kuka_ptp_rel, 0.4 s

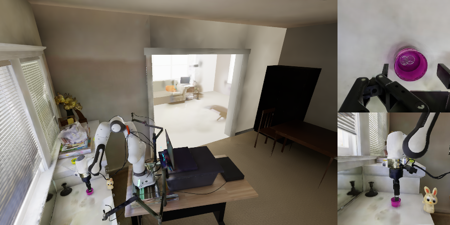R joints -21 13 26 -145 -16 154 -6, 450 55 -157, -2 -2 -100, -44 90 -1, 79. Camera -70 1235 1011, -16 -91 -37, -98 18 0

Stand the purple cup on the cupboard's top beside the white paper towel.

PTP_REL {A1 0.04, A2 0.02, A3 -0.10, A4 -0.05, A5 -0.15, A6 0.11, A7 0.17}
GRIP(79.7)
